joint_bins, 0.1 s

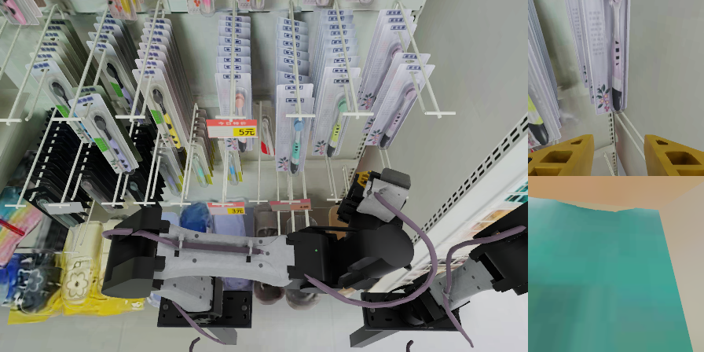R joints -65 91 94 -60 -47 -47, 270 -508 789, 83 -1 -56, -3 -100 -2, 94. L joints -89 75 57 0 -66 -14, 161 -104 804, 93 -36 -11, -36 -93 -3, 31. Camera -151 80 1371, 49 2 -87, 1 -100 -2

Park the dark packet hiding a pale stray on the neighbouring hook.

128 128 128 128 128 128 255 124 115 116 131 124 133 84
